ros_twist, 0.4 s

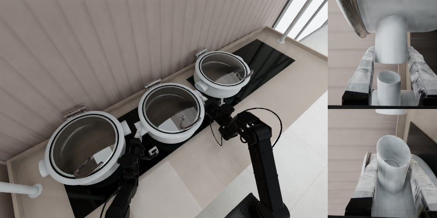R 554 -451 75, 100 -2 -7, -7 -1 -100, 40. L 561 -71 76, 76 -65 -2, -2 1 -100, 40. Camera 239 2 768, 45 -30 -84, -55 -83 0

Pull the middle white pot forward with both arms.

right_twist: {linear: {x: -0.001, y: -0.004, z: 0.000}, angular: {x: 0.00, y: 0.00, z: -0.01}}
right_gripper: {position: 0.070}
left_twist: {linear: {x: -0.004, y: -0.005, z: 0.000}, angular: {x: 0.01, y: -0.01, z: -0.03}}
left_gripper: {position: 0.070}
